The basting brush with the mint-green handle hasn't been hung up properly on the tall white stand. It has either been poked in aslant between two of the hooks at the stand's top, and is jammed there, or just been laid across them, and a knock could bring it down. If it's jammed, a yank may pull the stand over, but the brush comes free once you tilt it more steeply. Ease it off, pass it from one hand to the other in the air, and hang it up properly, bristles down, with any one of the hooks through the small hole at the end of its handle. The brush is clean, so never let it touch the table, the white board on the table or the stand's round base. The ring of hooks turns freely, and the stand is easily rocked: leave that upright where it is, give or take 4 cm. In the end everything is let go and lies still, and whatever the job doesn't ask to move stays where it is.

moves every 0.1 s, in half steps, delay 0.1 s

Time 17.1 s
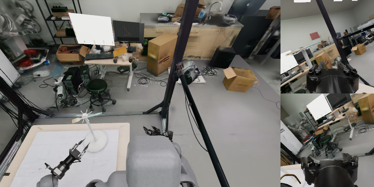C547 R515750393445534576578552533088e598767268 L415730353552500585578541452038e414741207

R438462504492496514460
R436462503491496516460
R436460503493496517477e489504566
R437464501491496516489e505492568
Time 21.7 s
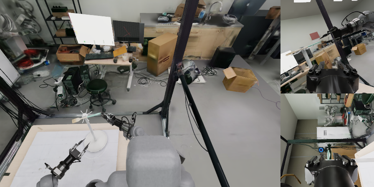C547 R431708392413499549499600499026e567759329 L415730353552500585578541452038e414741207

R489502509
R487502508
R487500508
R492500504e510478520
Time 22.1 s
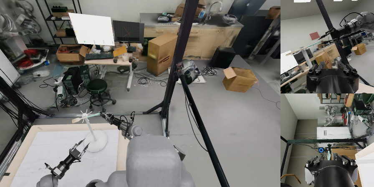C547 R429708394413500549499600499025e568756333 L415730353552500585578541452038e414741207

R497500500500500500475e514480518
R500500500501500498475
R498502499500500500486
R500500500500500500495
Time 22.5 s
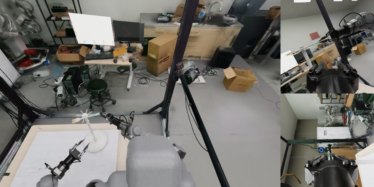C547 R429708394413500549499600499006e569753335 L415730353552500585578541452038e414741207

R500500500500500500495
R500500500500500500495
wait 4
R502488497
R506474495
R511464478507492498495
R514464463514486495495e539468518
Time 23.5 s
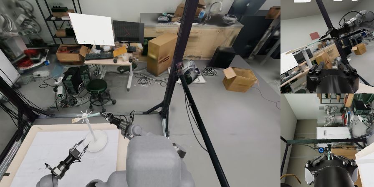C547 R429705392412500547501600501006e571751337 L415730353552500585578541452038e414741207

R516476455521482491495e551464515
R513486445527480487495
R504500454528484486495
R495506462532488484495
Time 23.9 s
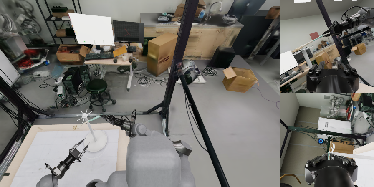C547 R432702384407501537507599516006e578746339 L415730353552500585578541452038e414741207

R488514472531494481495
R488514476531496481495
R485518477531496481495
R483520483531500481495
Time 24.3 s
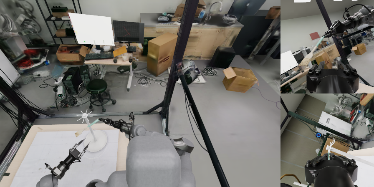C547 R430706379406507534521589541006e581739343 L415730353552500585578541452038e414741207

R483522480533500479495
R482520477533498479495
R482520477531498481495
R483522475531496481495
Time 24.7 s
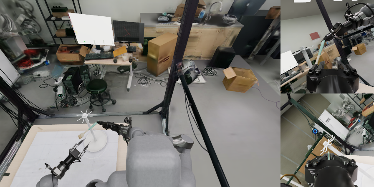C547 R426711376408512537533573560006e580734346 L415730353552500585578541452038e414741207

R484524471530496480495
R486524472530496480495e484484515
R485522467531494478495
R486524468531496478495
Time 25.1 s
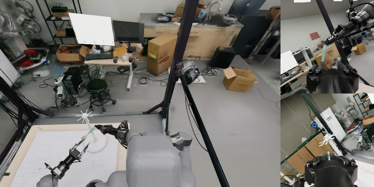C547 R424716371409518537541554573006e578730349 L415730353552500585578541452038e414741207

R486520468529494481495
R490520470522494484495
R494516478518496486495
R495508484510496493495
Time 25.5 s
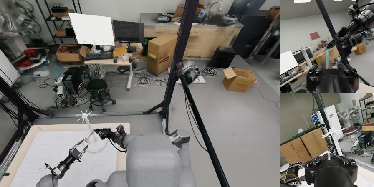C547 R422721366411523539545534583006e575726352 L415730353552500585578541452038e414741207

R495504486509498494495
R497506488510498493495
R495506484512496494495
R497508488512498494495
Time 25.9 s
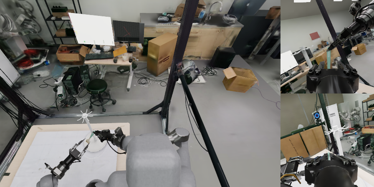C547 R421722364411525539545524586006e574724354 L415730353552500585578541452038e414741207

R496510485510498493495
R495506486510498493495
R496502492505498496495
R498498493
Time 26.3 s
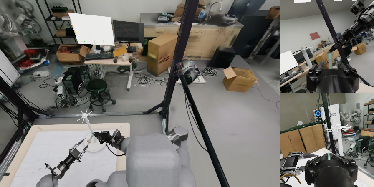C547 R420724362412526540545518588006e572722355 L415730353552500585578541452038e414741207

hold
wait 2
L511500515498500499492
L520500530498500499492
L526498532500502500495
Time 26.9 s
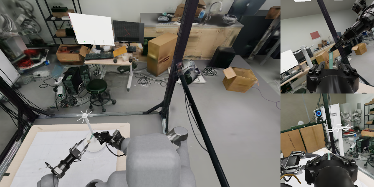C547 R420724361412526539545517588006e572722355 L416730356552500586578540452032e413741209

L517498517
L515498513
L514500515
L515498516
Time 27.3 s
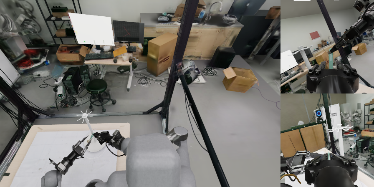C547 R420724361412526539545517588006e572722355 L419730360552500585578540452031e410742211

L512500514
L512498511500500497500
L512498511
L515498511
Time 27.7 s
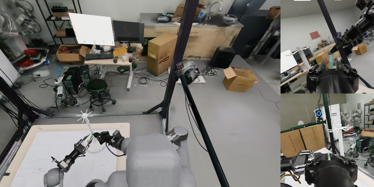C547 R420724361412526539545517588006e572722355 L420730362552500586579539452031e409743212

L513500509
L508500506500502500469
L503498502500500500469
L502500501500500500482
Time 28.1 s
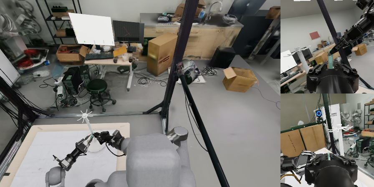C547 R420724361412526539545517588006e572722355 L422730364552500585578540452015e408744213

L500500500500500500486
L500500500500500500486
L500500500500500500486
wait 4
R500500500500500500529
R500500500500500500529
R500500500500500500522
